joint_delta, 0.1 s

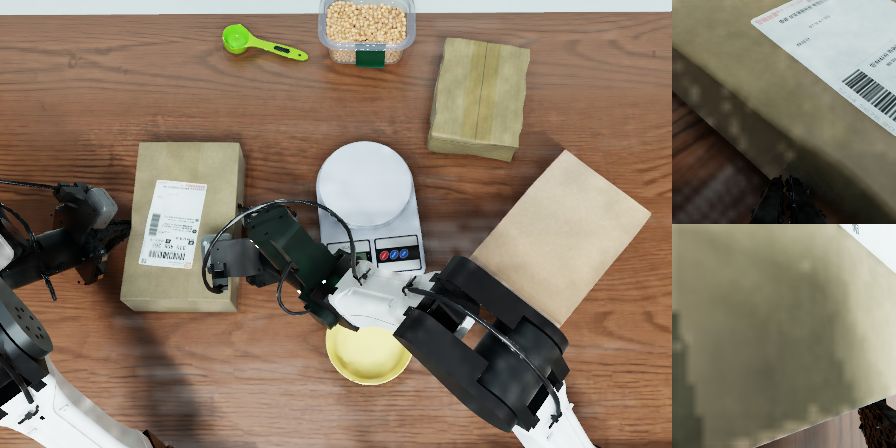R joints 54 128 69 22 3 -54, 356 182 36, 55 59 -59, 74 -2 67, 54. L joints 38 122 67 -36 57 87, 359 354 40, 52 -66 -54, -76 -64 5, 0. Camera 39 34 921, 35 2 -94, 0 -100 -2

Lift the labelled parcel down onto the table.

R496489489497516498501 L502495496479507505500
